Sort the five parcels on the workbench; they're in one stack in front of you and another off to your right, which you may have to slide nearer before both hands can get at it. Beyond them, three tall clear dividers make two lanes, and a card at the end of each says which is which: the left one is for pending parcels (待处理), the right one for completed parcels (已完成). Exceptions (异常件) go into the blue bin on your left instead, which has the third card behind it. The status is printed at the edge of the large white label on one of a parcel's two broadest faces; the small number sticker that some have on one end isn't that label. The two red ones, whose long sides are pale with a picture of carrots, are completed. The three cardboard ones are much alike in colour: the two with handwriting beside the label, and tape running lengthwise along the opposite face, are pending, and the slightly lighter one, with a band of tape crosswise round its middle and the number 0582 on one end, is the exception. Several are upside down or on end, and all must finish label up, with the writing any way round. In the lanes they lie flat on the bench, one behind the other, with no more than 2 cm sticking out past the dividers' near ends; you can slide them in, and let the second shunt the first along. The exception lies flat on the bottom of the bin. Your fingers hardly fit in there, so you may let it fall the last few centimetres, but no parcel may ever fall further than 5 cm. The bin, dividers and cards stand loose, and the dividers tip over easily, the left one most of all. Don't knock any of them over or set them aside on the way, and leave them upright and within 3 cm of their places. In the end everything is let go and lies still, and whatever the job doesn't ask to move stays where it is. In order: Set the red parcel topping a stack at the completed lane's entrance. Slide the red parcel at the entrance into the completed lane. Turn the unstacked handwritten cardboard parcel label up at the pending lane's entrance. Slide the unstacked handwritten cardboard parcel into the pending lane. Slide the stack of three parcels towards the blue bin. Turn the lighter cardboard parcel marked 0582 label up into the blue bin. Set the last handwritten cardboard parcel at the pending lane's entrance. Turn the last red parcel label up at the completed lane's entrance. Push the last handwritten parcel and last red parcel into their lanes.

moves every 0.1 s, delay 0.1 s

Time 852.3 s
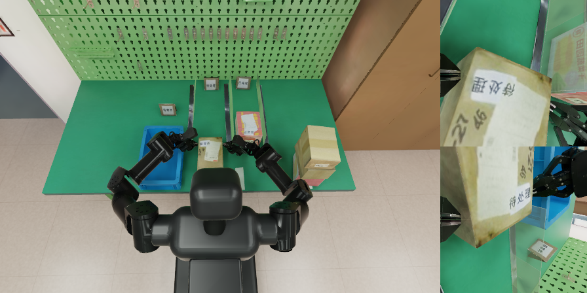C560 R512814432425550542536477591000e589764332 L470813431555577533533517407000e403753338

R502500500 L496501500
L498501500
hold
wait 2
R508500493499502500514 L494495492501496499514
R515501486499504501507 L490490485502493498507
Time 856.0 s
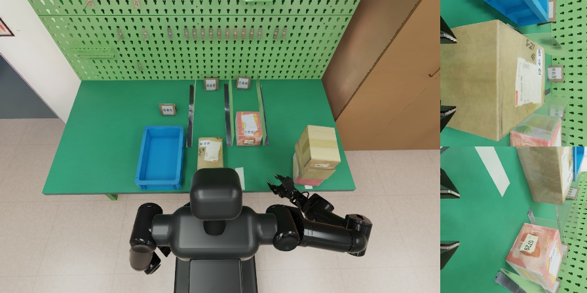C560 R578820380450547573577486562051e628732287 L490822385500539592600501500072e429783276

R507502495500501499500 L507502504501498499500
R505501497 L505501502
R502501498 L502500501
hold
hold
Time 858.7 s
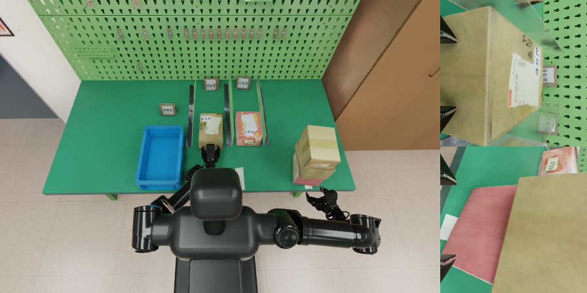C560 R633819365476547585595492531079e630724286 L492822436498538592600500502072e439780320

R509500500 L499498510
R509500500500502500500 L500499509
R508500500 L500499508
R507501500499502500500 L500499507
R507501500 L499499507e498494511
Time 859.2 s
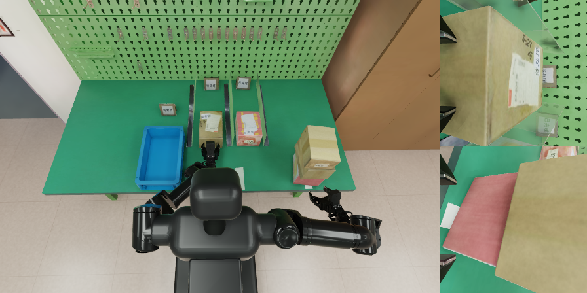C560 R638819366479547586596492528079e630724286 L491822440498538593600501502072e439777325

R504500500 L499499505e497494510
L499499503
hold
hold
hold
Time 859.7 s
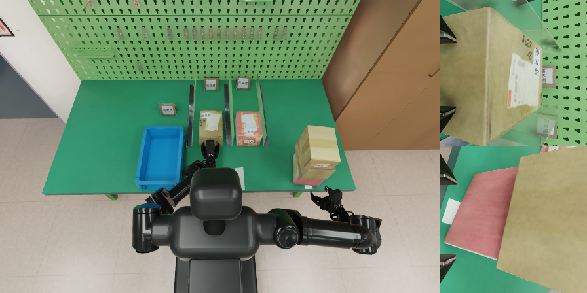C560 R639819366480548585596492527079e630724286 L491822442498538593600501502072e438776327

hold
R508501500500502501505 L504492494501504500495
R516501501500503501505 L508485488502508501495
R524500504500505501507 L511480482502513502487
R528498506500506501500 L515477479502516503490
R528498507501506500505 L514474479502515503486
R528499507500506500500 L516473479502514502490
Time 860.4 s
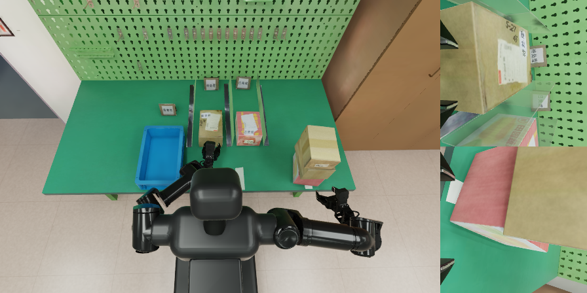C560 R650819368485548586598494520088e629727285 L497812434516535592598505481057e426775326

R527499508500506501505 L516471480502513502487
R526497510501505501500 L515472480502513502491
R526498511501505501500 L515472480502513502488
R526498513501505501500 L514472480502512502492
R523497516501505500505 L515471480502512502488
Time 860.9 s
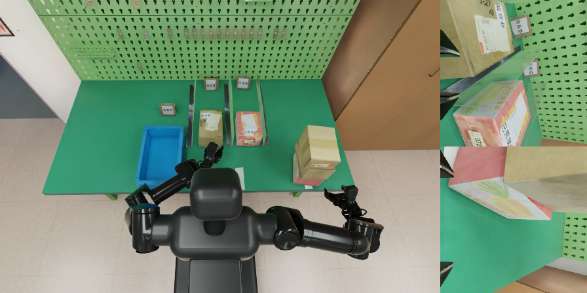C560 R664820372492549587599496511093e628732284 L504798424536533587591509459039e415770327

R521497517501505500505 L515472480502512502492
R519497519501504501506 L514472481502512502488
R518498520501504501500 L514472481502512502492
R516498523501505501500 L514472481503512502488
R513498524501505501500 L514472481503512502492
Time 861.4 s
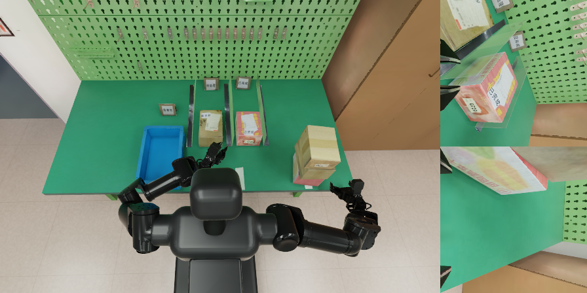C560 R673819380498550587600497504099e626738288 L511786416551533580581513443024e409765329

R510497525501504501505 L514472480502512502487
R509498525500505501505 L514471481502512502491
R507498527500505501506 L514471481502513502491
R505498528501505501500 L513472481503513502495
R502498518501503500500 L507482490502507502500
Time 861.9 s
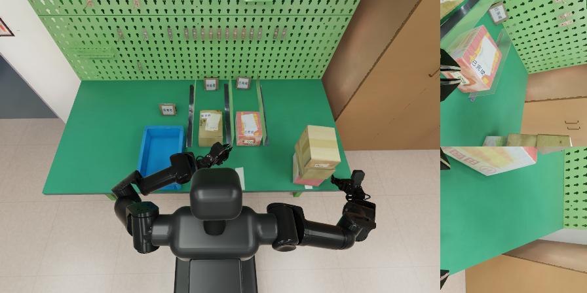C560 R678819391505550586600499495105e624743294 L519773406566533567566518427007e405759334

R500498516501503500500 L507486490501507502495
R500500516500503501500 L509484488502509502500
R498499518500503501500 L508481489502509501500
R499499511 L504490493501505501500
R496499510 L503492495501504501500
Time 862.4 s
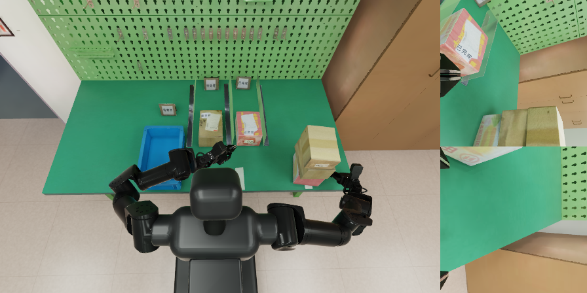C560 R678819399510550586599499489106e623745299 L523765400574533558554521419000e404754338

R496501510500502500500 L503492494501505501500
R497501510 L503491494501505501500
R496500509500501501500 L503494495501504501500
R498500508 L503494496501504501500e502500501
R498500508501501501500 L502495496501504501500
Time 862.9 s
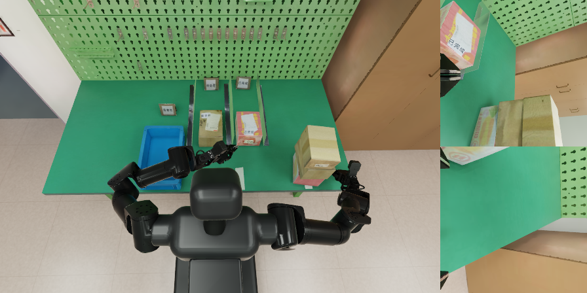C560 R677818403512550586599499487106e622745301 L525761398579534552546524414000e404752340

R497501507 L503493496501503500500
R497501506500501500500 L503494496501503501500
R499500504 L502496497
R498500503 L501498498
R498500502 L500500499
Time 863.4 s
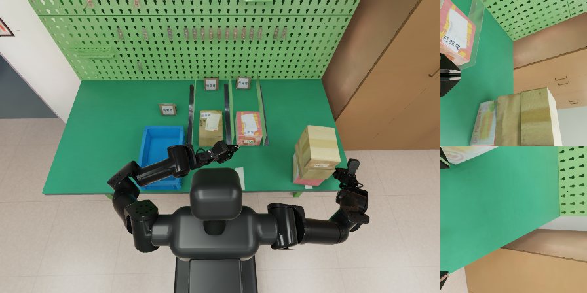C560 R677818405513550586599500485106e622746302 L526759397580534549543525413000e404751341

R499501501
R499501501
R498501501
hold
hold
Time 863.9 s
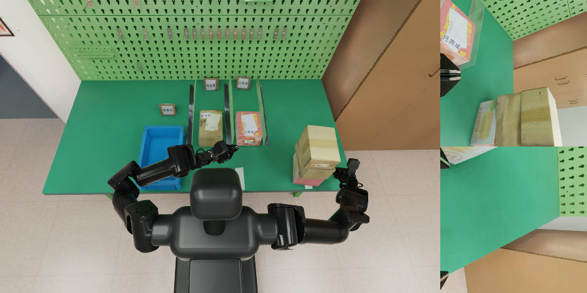C560 R677818406513550586599500485106e621746302 L526759396580534549542525413000e404751341

hold
hold
R494506508
R488510517
R488509519
R493504515
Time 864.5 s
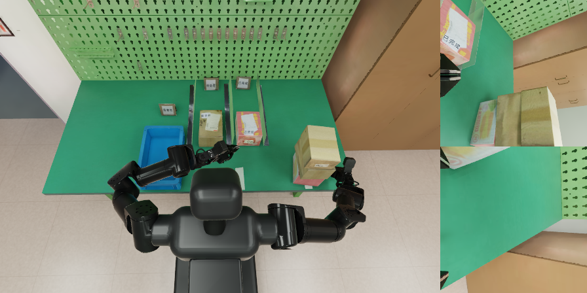C560 R673822409512551585599500486106e620748304 L526759396580534549542525413000e404751341

R492501508
R489499503
R482499501
R479500499
R476501500
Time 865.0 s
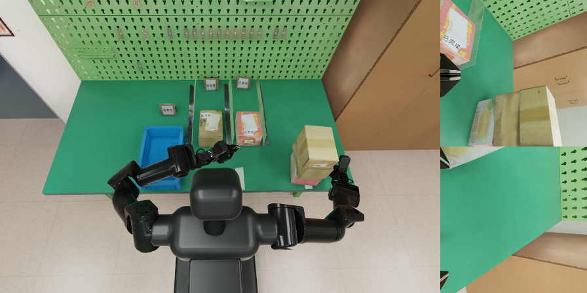C560 R667822412514550586599500484106e620748303 L526759396580534549542525413000e404751341

R477501499
R477500499
R477499500
R477500500
R477500500
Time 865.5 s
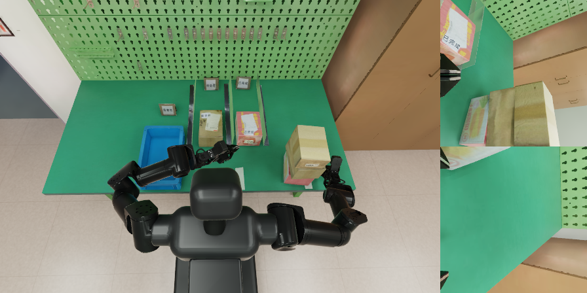C560 R656822411513550585599500485106e622745298 L526759396580534549542525413000e404751341

R477500500
R477499500
R477499500
R477499500
R477499500
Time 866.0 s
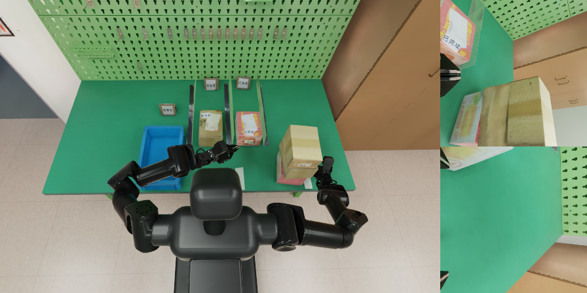C560 R647822410514550585599499485106e624743295 L526759396580534549542525413000e404751341

R477499500
R478499500
R477499500
R477499500
R476500500
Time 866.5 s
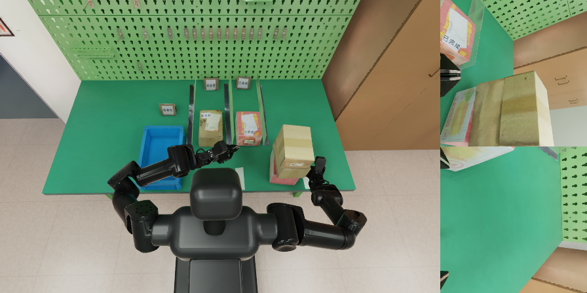C560 R635822410514550585599500484106e624743293 L526759396580534549542525413000e404751341

R477500500
R477500500
R476500500
R475500500
R475501499
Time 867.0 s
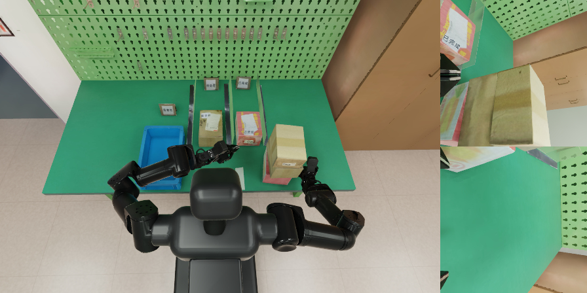C560 R625822409514550586599499485106e624743293 L526759396580534549542525413000e404751341

R476501499
R476501499
R476500499
R477500500
R480500500
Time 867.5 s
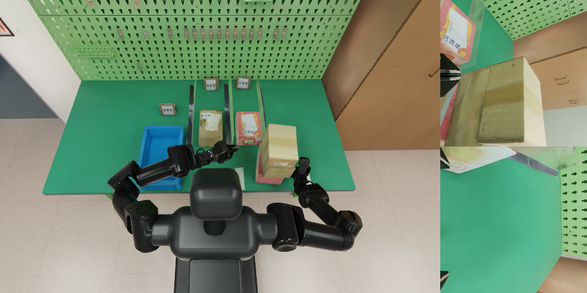C560 R615822409514550585599499485106e623744292 L526759396580534549542525413000e404751341

R484500500
R490499501
R492499501
R491499501e497506497
R489499501e496506497
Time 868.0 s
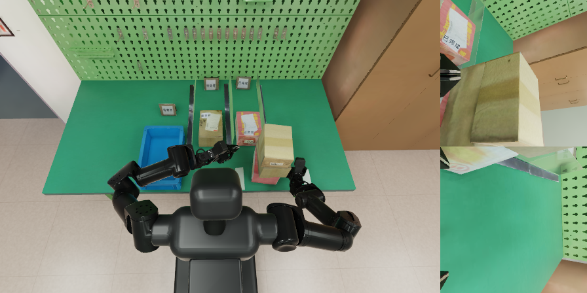C560 R610822408513550585599499485106e622746292 L526759396580534549542525413000e404751341

R490500500
R491500500
R492500500
R494499501
R497499501
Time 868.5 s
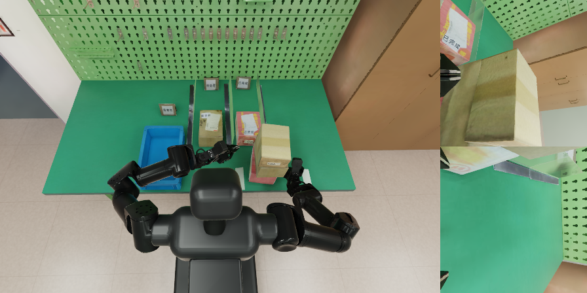C560 R607822408513550585599500485106e621748291 L526759396580534549542525413000e404751341

R498499501
R498499501
R498499501
R498499501
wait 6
R505496501500495499488 L504502504500501501500
R510493501500490497488 L508505508501503503500
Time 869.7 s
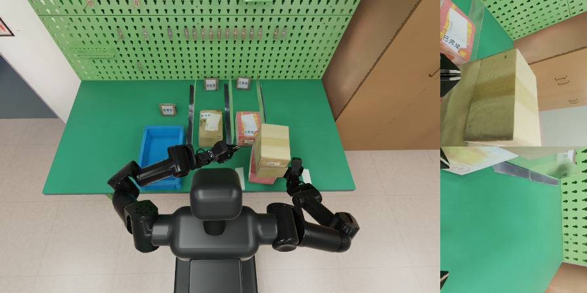C560 R605822409509550586599501489104e623745292 L527759397581534548542525413000e405751342

R517484500500487495470 L512508512503504505500
R515478500500485494476 L514510514503504506500
R510470502501486494467 L516510515502504506500
R504468501501486494478 L516510516503503505500
R499466501501486495472 L515510515503503505500
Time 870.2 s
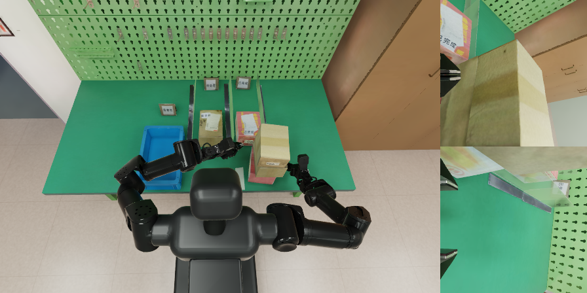C560 R609811410492548587599493513064e628732294 L533763403581539544533532411000e411748347

R498467502500487495482 L515510513502503504500
R495467502500488495474 L514508514502503504500
R494467502500489495482 L513509513502503504500
R492468501500488495475 L513508513503503504500
R492469501500488496483 L513508512502503504500
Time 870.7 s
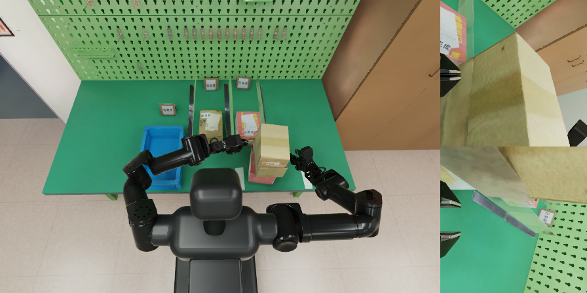C560 R605793411475548584592486536025e631711300 L540768410580544541526537411000e418746352

R497482500500493497490 L508505507501502503500
R498483501500494497491 L507504507502502502500
R495482501500492497493 L508505508502502503500
R496477504501492497500 L508505507501502503500
R499487502501496498500 L505502505
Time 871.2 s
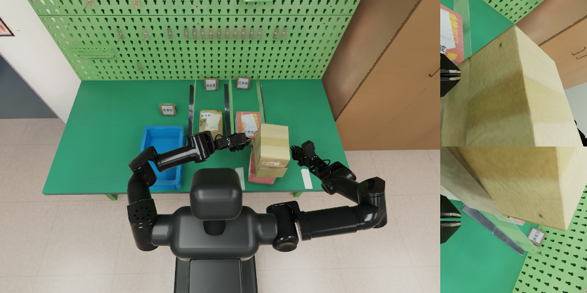C560 R601781411463550578584482551001e629697304 L544771414579548539519541411000e424743355

R500490502501497498496 L504502504501501501500
R498490501500496498500 L505503504501501502500
R499488502500496498500 L505502504
R499490502501497498500 L504502503501501501500
R500492501501498499500 L503502503
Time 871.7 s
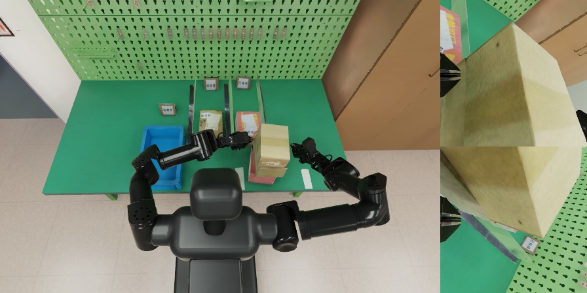C560 R599777411459550576580479557000e628693305 L546772416579549538517542411000e427742357

R499493501500498499500 L503502502501501501500
R500492502500498499500 L503502502
R500492502500497498500 L504502502501501501500
R501494502 L502501502
R503497502
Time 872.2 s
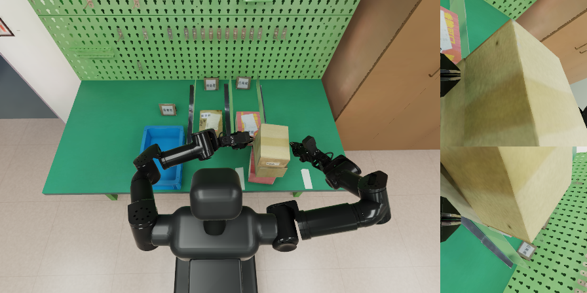C560 R598774411456551574577479560000e628691306 L547773417578550537515543411000e428742357

R503499502
R503499502
R503499501
R503500501
R503500501
R502499501
hold
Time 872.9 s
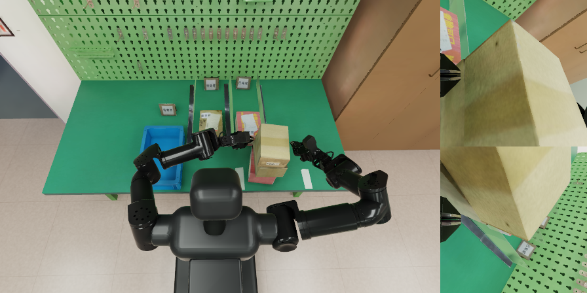C560 R598773411456551574577478560000e627690306 L547772417578550537515543411000e429742357

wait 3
R489500501 L510500498
R478500502 L519500497
R477499501501499501500 L519499494
R483499500 L512498495500501500500
R490495499 L507494496
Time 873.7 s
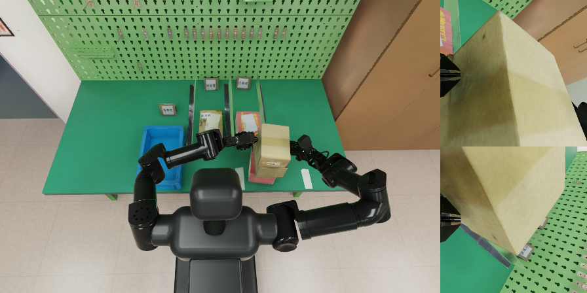C560 R594773412458550576578477558000e627689306 L553772417578550538515544411000e433741358

R490490498500497502500 L506489495
R490473499498493506500 L506472494498502497500
R490457500495491509500 L507455494496502495500
R491447503496490510500 L508445495496503494500
R492448502496490510500 L508445493496503494500
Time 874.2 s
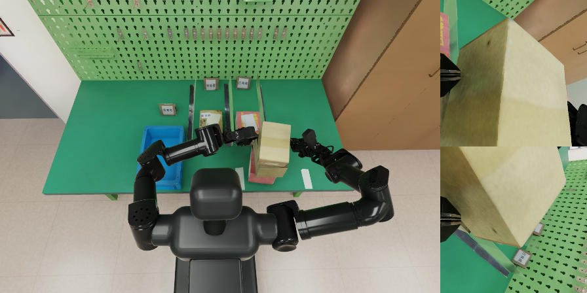C560 R593761411447552567574490566000e625683306 L552760417579550535516538409000e433737360

R493454502496491509500 L509451492495503494500
R493458503496491509500 L509457492495503494500
R492467502495490510500 L507466493495503494500
R492473502495490510500 L507472492495503494500
R492475501495491510500e502507507 L507475492495503495500
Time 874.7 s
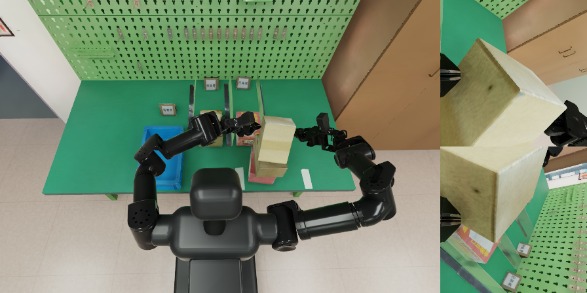C560 R592745412432549554565508575000e623678306 L552744417583547530518530406000e434731362

R492474501495491510500e501506508 L508473492495503495500e502488503
R492473502495491510500 L508472492495503494500e502487503
R492474502495491510500 L507472492496503494500
R492485501498494506500 L507481492498503496500
R493493501500497502500 L507489492499502498500
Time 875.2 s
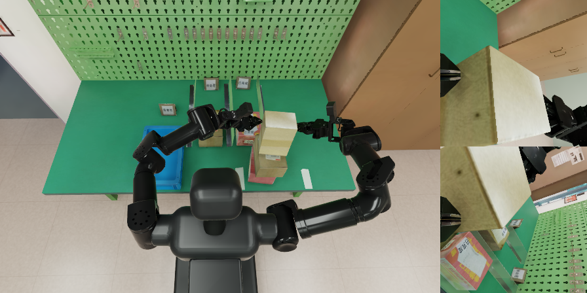C560 R592735412419543540553526580000e622679311 L552734418586543526518521404000e434727363

R493497499 L507495491
R493495499 L507495490500503498500
R493495499501498502500 L507495491500503498500
R493495499501498502500 L507495491500503498500
R493495499 L507495491
